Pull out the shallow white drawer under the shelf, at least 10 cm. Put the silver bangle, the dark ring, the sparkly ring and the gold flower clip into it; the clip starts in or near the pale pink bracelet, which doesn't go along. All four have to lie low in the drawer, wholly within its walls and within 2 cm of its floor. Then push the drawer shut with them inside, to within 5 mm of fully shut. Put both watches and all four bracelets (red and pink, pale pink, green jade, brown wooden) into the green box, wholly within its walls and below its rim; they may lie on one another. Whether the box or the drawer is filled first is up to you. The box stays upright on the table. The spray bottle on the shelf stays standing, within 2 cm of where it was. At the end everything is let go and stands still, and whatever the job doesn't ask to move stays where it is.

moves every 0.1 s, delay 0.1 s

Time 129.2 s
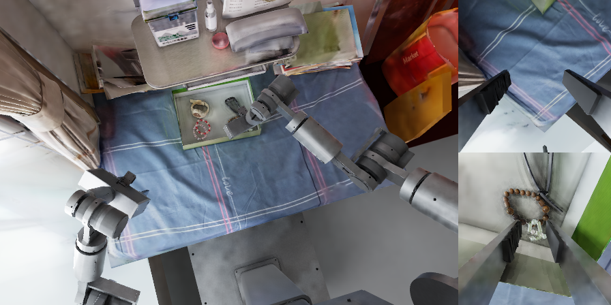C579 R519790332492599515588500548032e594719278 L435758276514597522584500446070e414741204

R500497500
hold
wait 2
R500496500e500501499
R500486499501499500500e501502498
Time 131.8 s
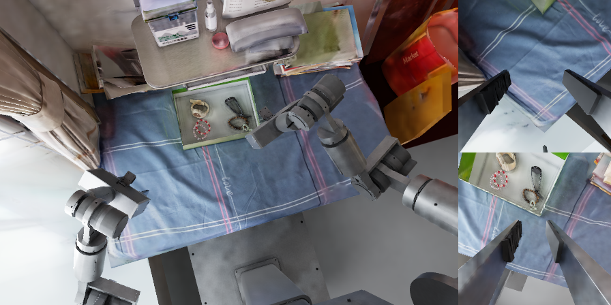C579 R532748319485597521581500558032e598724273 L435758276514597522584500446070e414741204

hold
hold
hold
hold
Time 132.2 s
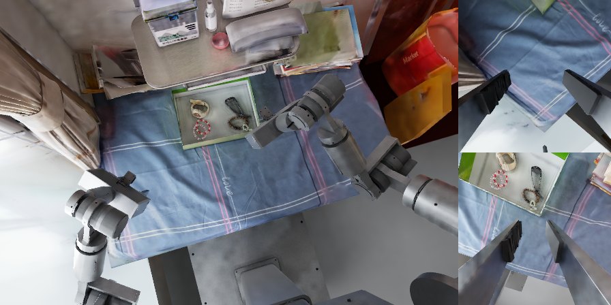C579 R532748319485597521581500558032e598724273 L435758276514597522584500446070e414741204

done
